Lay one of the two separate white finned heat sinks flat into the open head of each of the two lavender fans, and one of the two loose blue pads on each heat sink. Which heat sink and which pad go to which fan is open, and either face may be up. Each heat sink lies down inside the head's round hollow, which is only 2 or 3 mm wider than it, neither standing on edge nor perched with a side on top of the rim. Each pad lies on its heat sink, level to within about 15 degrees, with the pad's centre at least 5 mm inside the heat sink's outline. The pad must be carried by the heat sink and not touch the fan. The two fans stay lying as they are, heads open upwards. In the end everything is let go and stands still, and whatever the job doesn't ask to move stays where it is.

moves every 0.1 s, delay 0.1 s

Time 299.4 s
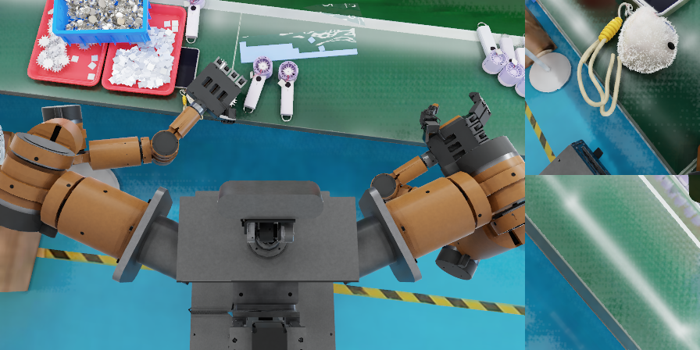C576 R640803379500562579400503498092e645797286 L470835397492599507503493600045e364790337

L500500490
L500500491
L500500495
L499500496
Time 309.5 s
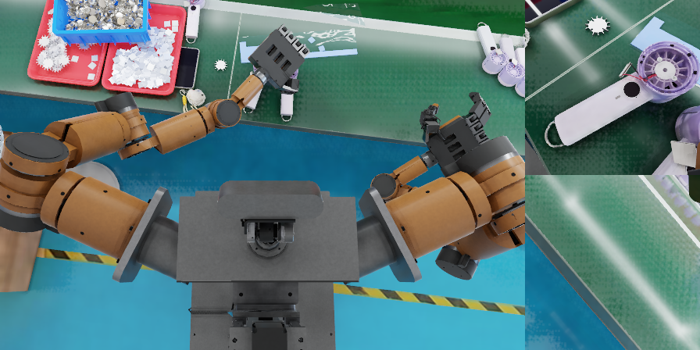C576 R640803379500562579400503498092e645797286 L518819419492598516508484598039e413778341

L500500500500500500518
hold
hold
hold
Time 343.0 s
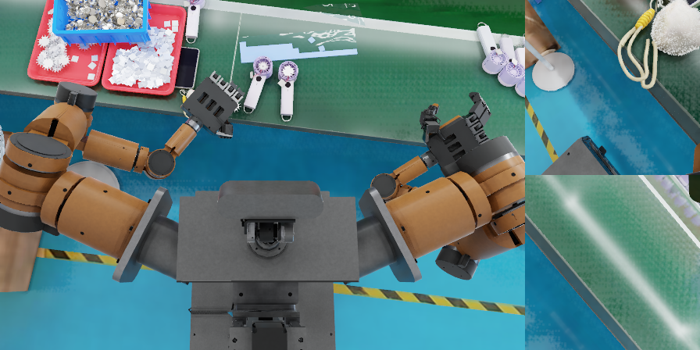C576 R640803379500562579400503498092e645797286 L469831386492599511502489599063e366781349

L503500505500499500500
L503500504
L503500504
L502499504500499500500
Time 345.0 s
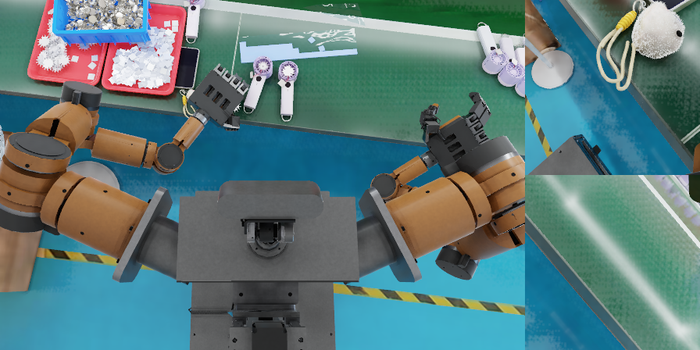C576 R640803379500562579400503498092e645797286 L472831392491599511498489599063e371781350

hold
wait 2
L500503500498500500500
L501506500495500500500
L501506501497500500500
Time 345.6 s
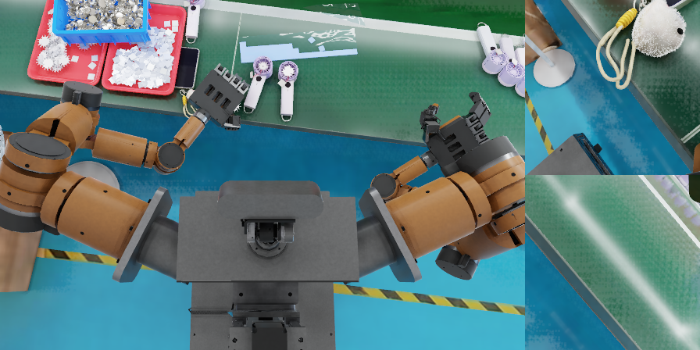C576 R640803379500562579400503498092e645797286 L473832392491599507498493600063e371781349

L500505501
L500504500
L500502500
L500501500
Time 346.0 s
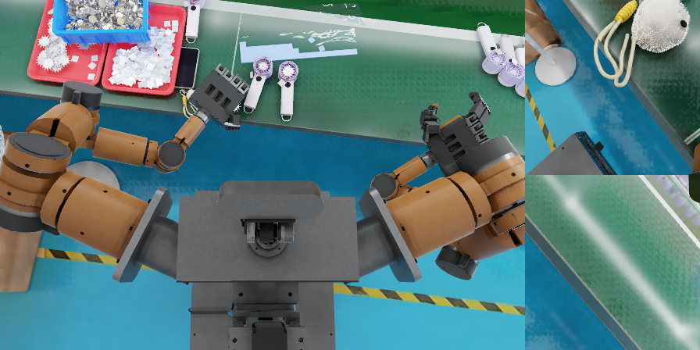C576 R640803379500562579400503498092e645797286 L473834392491599507498493600063e371782349

L500502500
L500502499500500500492
L500502499500500500492
L500502500500500500490
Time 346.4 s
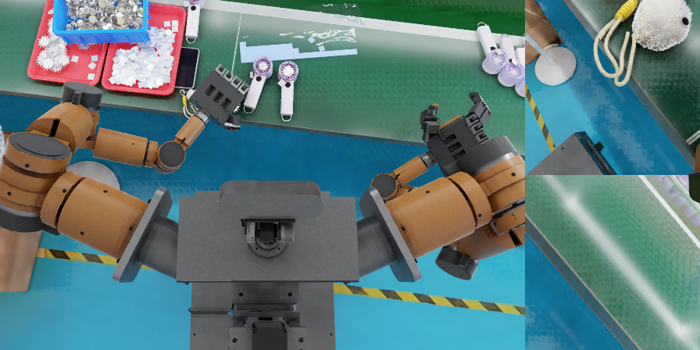C576 R640803379500562579400503498092e645797286 L473835392491599507498493600054e371782349

L500501500500500500490
hold
hold
L498500498
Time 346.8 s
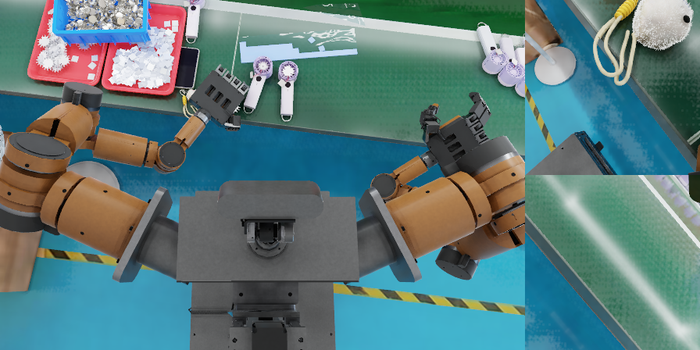C576 R640803379500562579400503498092e645797286 L473835392491599507498493600045e371782349

L496500496
L497500497
L498500497
L497500496
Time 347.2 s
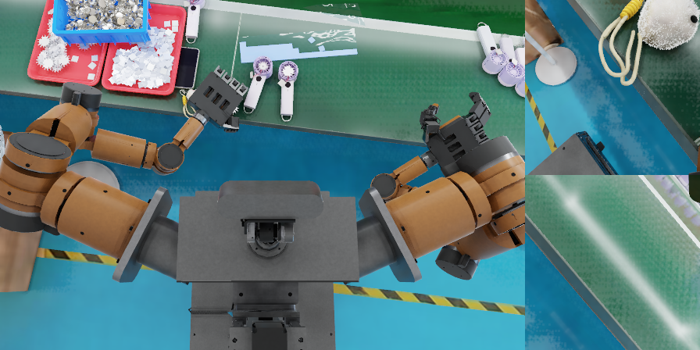C576 R640803379500562579400503498092e645797286 L471835391491599507498493600045e370782349

L497500496
L497500496
L497500496
L498500497
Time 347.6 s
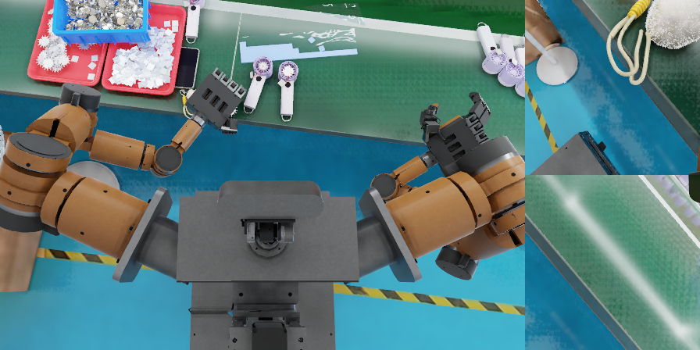C576 R640803379500562579400503498092e645797286 L470835389491599507498493600045e369782348

L498500498
L499500497
L499500497500501500500
L499500498
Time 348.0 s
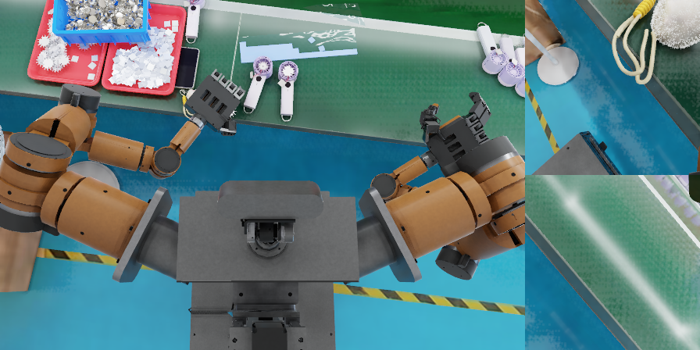C576 R640803379500562579400503498092e645797286 L469835388491599507498493600045e369782348

L499500498
L499500498
L499500498500501500500
L499500498
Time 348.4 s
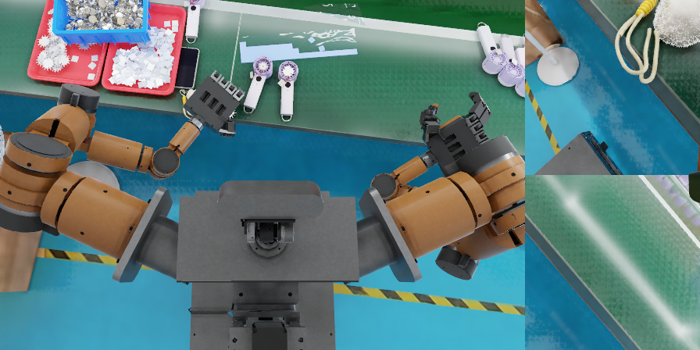C576 R640803379500562579400503498092e645797286 L469835387491599507499493600045e368782348

L499500498
L500500497500501500500
L500500497
L499500498
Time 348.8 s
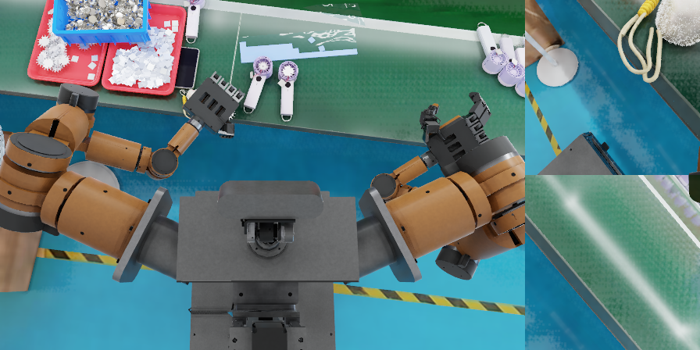C576 R640803379500562579400503498092e645797286 L469835386491599507500493600045e367782348

L499500498
hold
hold
hold
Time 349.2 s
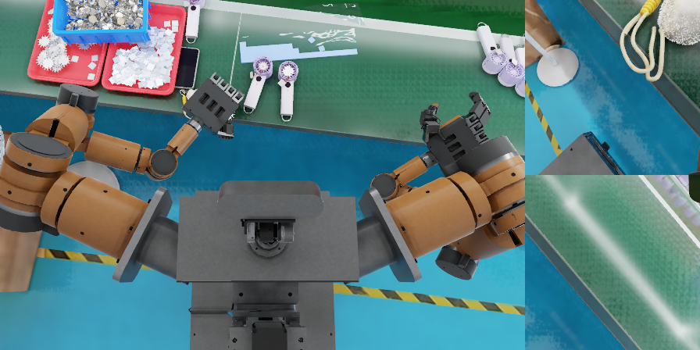C576 R640803379500562579400503498092e645797286 L468835385491599507500493600045e367782348

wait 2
L499500498505501500510
L498500497510501500510
L499502498505500500500
L500503499
L500503500
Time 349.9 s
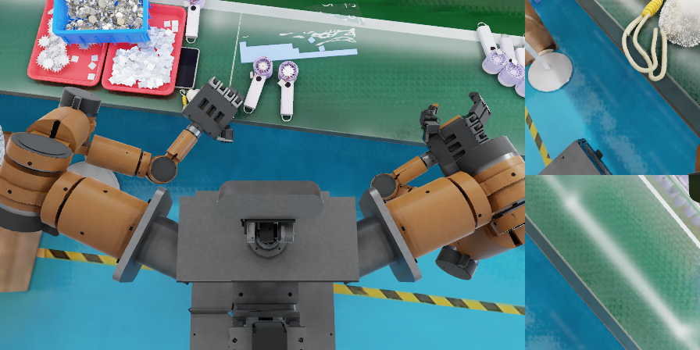C576 R640803379500562579400503498092e645797286 L468835385491598515501485599055e367784346

L500503500
hold
L500501500
L500501500500500500493
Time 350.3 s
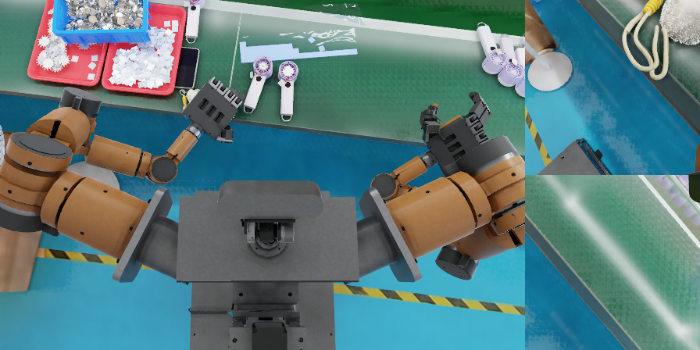C576 R640803379500562579400503498092e645797286 L468836385491598515501485599055e367784346

L500501500500500500493
L500501500500500500490
L500501500500500500492
hold
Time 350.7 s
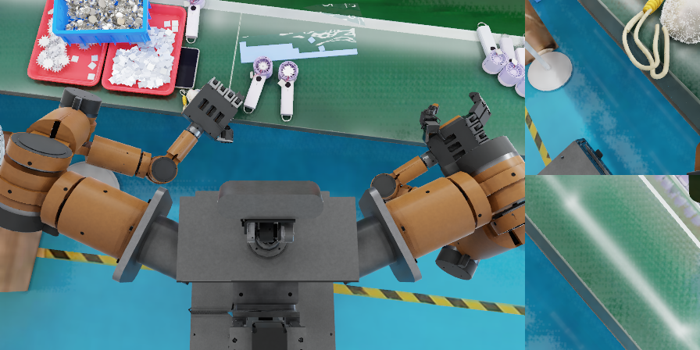C576 R640803379500562579400503498092e645797286 L468836385491598515501485599038e367784346

hold
L500496500
L500492500
L500490500
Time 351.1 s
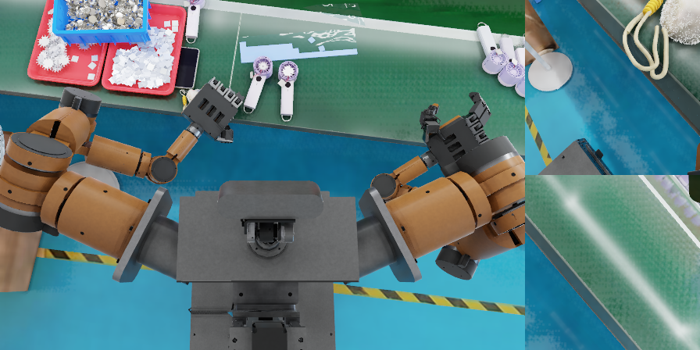C576 R640803379500562579400503498092e645797286 L468835385491598515501485599040e367783347

L500489500
L500488502
L500487503
L501486503
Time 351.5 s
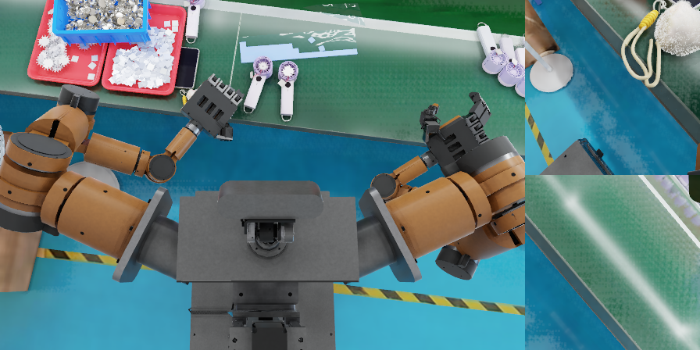C576 R640803379500562579400503498092e645797286 L468829385491598515501485599040e367782348

L501488502
L500488503
L500487504
L501487504
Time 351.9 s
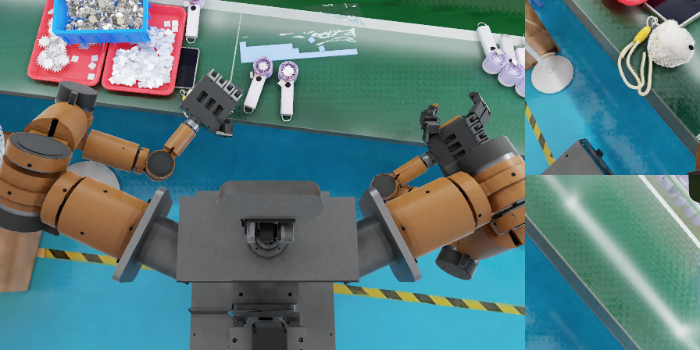C576 R640803379500562579400503498092e645797286 L468825386491598515501485599040e366781350

L501487504
L501487504
L500492502
L500491502
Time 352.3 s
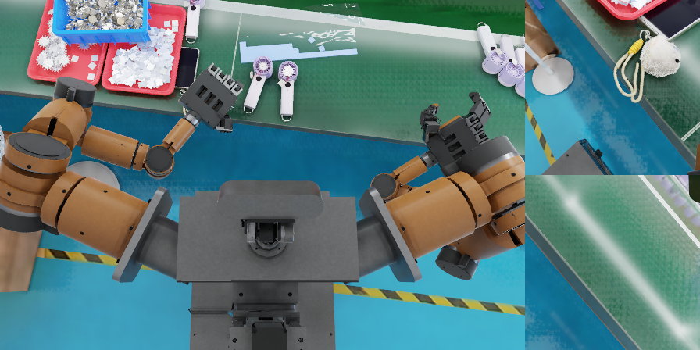C576 R640803379500562579400503498092e645797286 L468819388491598515501485599040e367779352

L500488504
L501487505
L501487504
L500488503
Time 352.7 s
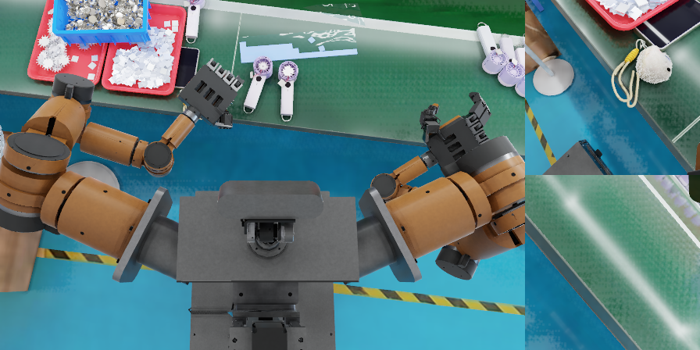C576 R640803379500562579400503498092e645797286 L469814389491598515501485599040e367777353

L500494502
hold
hold
hold
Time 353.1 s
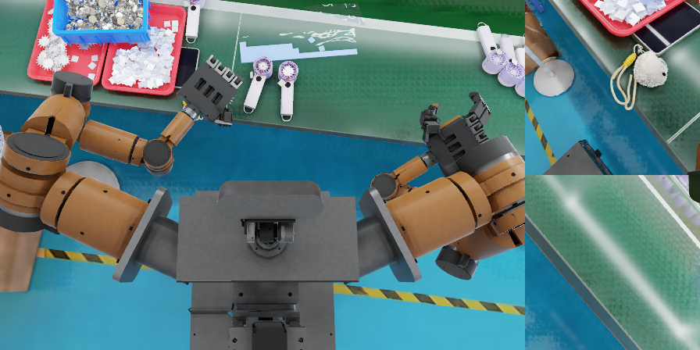C576 R640803379500562579400503498092e645797286 L469812390491598515501485599040e368776354

L505499505501500500500e502500500
L518498516503501499500e510501501
L533496529504502499500e519501501
L541494540504503499500e527501501
L544495545503502499500e531499501
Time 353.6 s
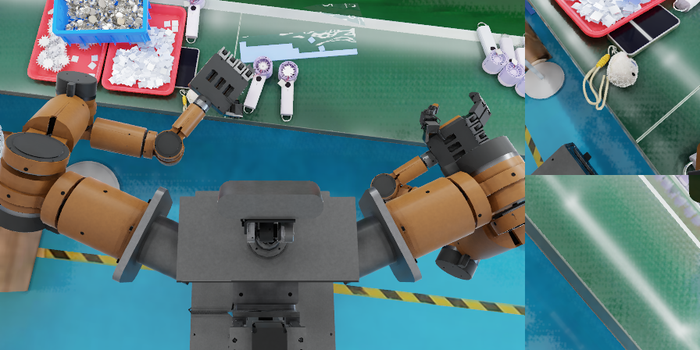C576 R640803379500562579400503498092e645797286 L482811402493598521504480598040e375777355

L541497546501501501500e535498500
L536499542498502501500e533497500
L528503535496502500500e528496499
L520504525496501500500e523496499
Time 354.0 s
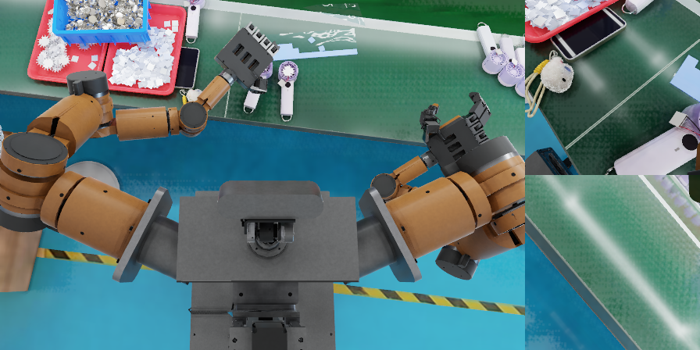C576 R640803379500562579400503498092e645797286 L497811420493598518508482598040e387776355

L511502513e514497499
L504500504e505499500
hold
hold
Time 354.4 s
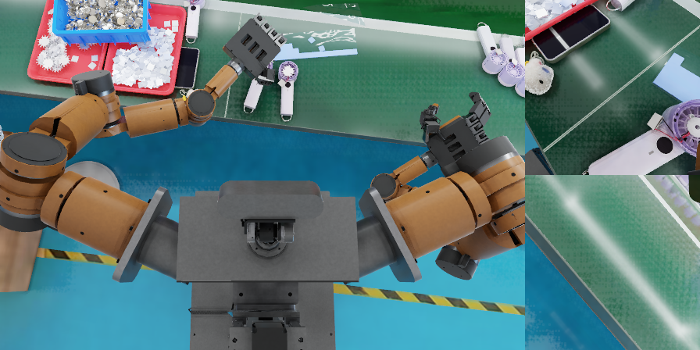C576 R640803379500562579400503498092e645797286 L500812423493598517508484598040e392775355

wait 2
L497507501e498500500
L490521502e492503499
L488524501e491504499
L493512501e496502499
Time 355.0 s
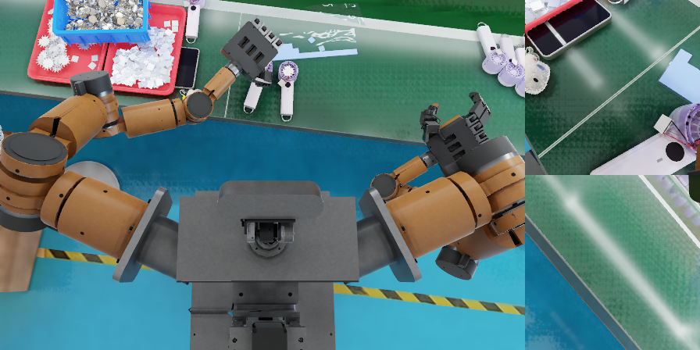C576 R640803379500562579400503498092e645797286 L497818424493598516508484598040e390776355

L499502501
hold
hold
hold
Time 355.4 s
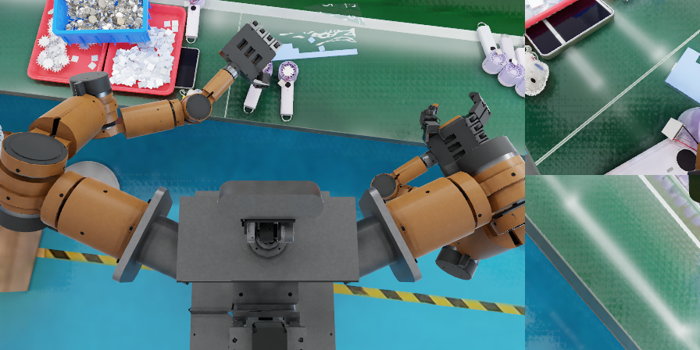C576 R640803379500562579400503498092e645797286 L497819424493598517508484598040e390776354

L500500500499500500518
L500500500499500500518
hold
hold
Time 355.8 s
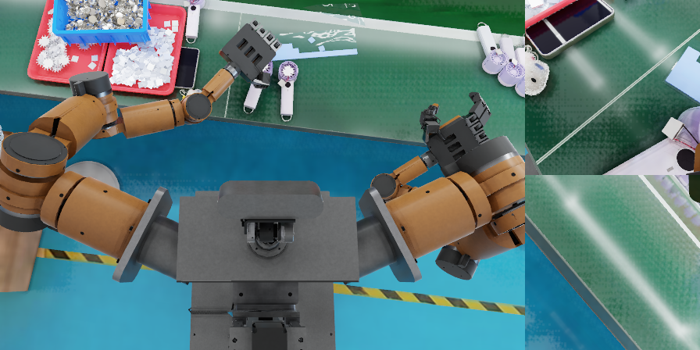C576 R640803379500562579400503498092e645797286 L497819424493598516508485598058e390776354

hold
hold
L500497500
L500494500
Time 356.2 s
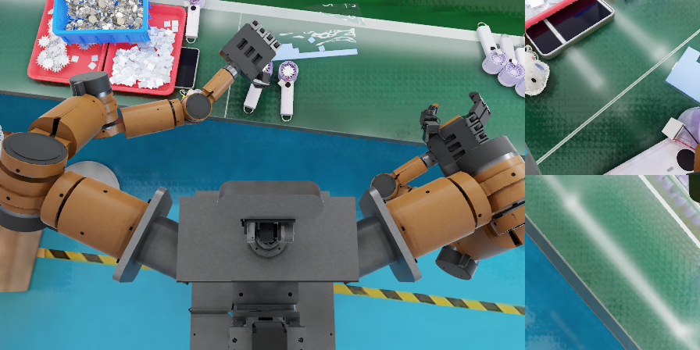C576 R640803379500562579400503498092e645797286 L497818424493598516508485599057e389776355

L500490500500500500506
L500487500500500500506
L500486500
L500489500
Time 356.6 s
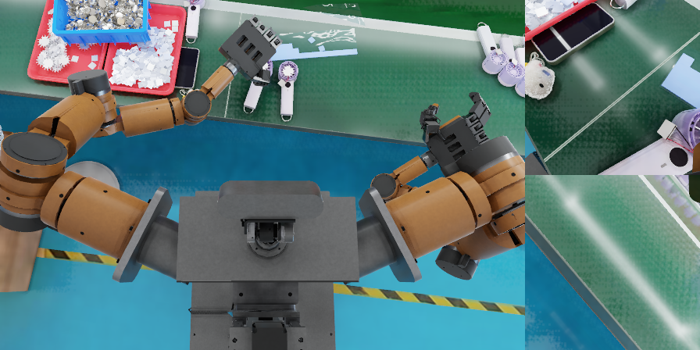C576 R640803379500562579400503498092e645797286 L497813424493598516508485598063e389775355

L500495499
hold
hold
hold
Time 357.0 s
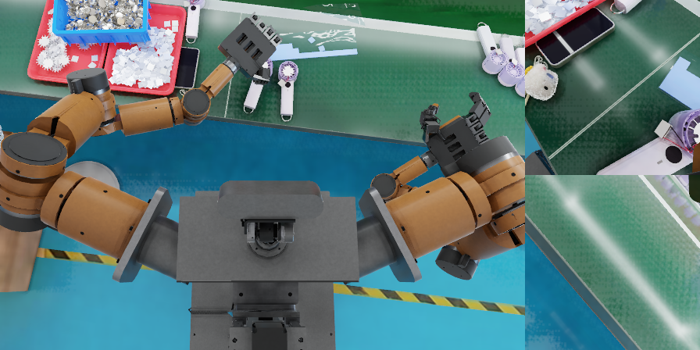C576 R640803379500562579400503498092e645797286 L497812424493598516508485598063e387775356

L496502501e497501500
L484505502498499500500e486505498
L468509502495497499500e473510496
L454511502494497498500e460512493
L444510501495497498500e451512489
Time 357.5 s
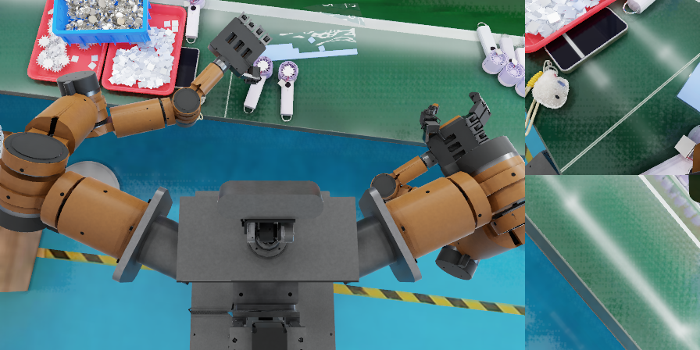C576 R640803379500562579400503498092e645797286 L484815424494599510505490599063e377778353

L437506499496496499500e446509486
L435501495497497500500e444504484
L439496491e444499482
L445492487499501501500e447494482
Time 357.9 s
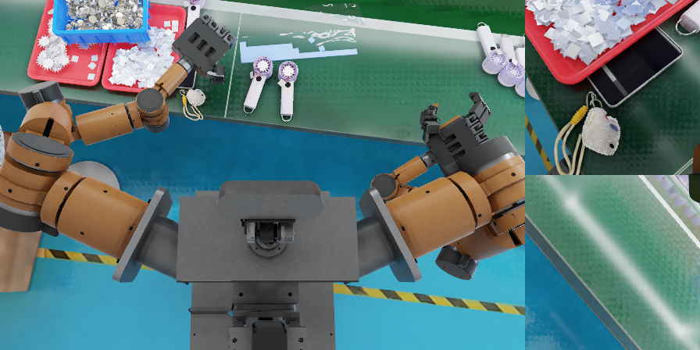C576 R640803379500562579400503498092e645797286 L457815422495600506501494600063e355780347

L454490484500503502500e454491484
L465489483501503502500e463489486
L476491485501503502500e473490491
L487495490e485494495
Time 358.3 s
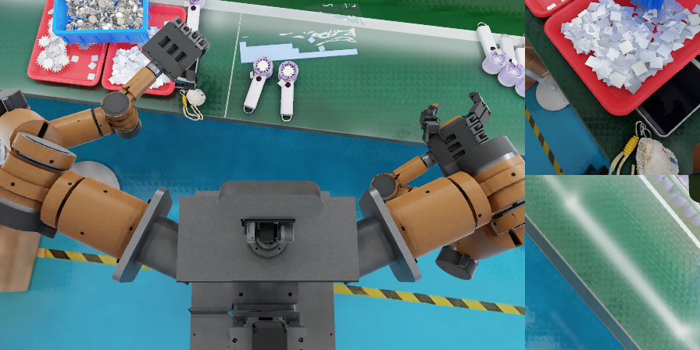C576 R640803379500562579400503498092e645797286 L441810415493599507506493600063e338776342

L495498497e496499497
Le503508493
Le504511491
Le504512491
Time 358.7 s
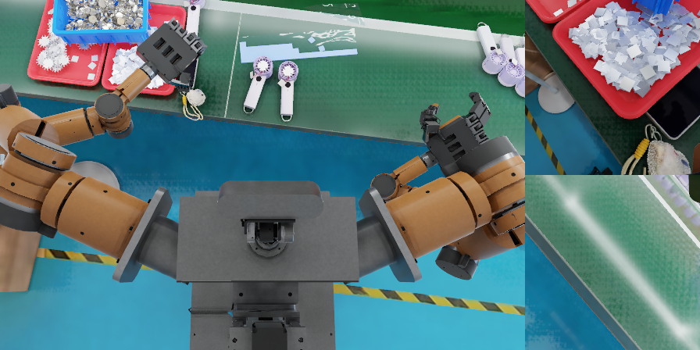C576 R640803379500562579400503498092e645797286 L440809414492599507506493600063e335772343

Le504512491
R499501502e500500502
R494503508499499502500e499502507
R487505515498497504500e498503513
R480507522498495505500e497504519
R474509529497493505500e495504526
